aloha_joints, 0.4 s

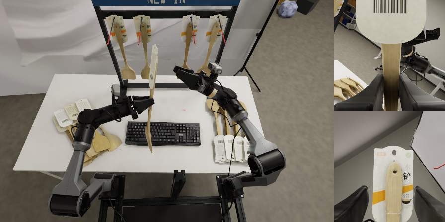R joints 10 87 -76 -56 -65 107, 292 -19 546, 18 86 47, 84 12 -53, 50. L joints -5 61 -60 -89 65 55, 227 84 466, 35 -93 2, -80 -29 52, 17. Camera -146 24 1016, 51 0 -86, 0 -100 0
[-0.088, 1.062, -1.052, -1.556, 1.142, 0.956, 0.17, 0.172, 1.512, -1.331, -0.973, -1.135, 1.870, 0.51]

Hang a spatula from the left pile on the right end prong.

[-0.122, 1.085, -1.102, -1.590, 1.158, 0.965, 0.00, 0.194, 1.523, -1.353, -0.965, -1.162, 1.885, 0.50]
